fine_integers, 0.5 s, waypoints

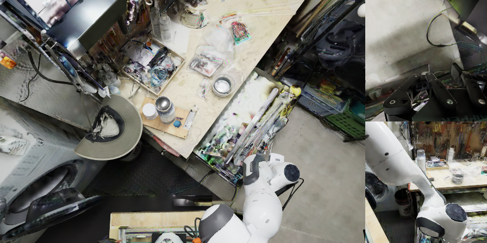R 355 -501 -165, 0 0 -100, -50 87 0, 40. Camera 369 -73 1013, 23 0 -97, -1 -100 0
35490,-50133,-16506,-8136,30319,37,4042

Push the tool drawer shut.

35391,-49896,-16338,-8157,30330,51,4031
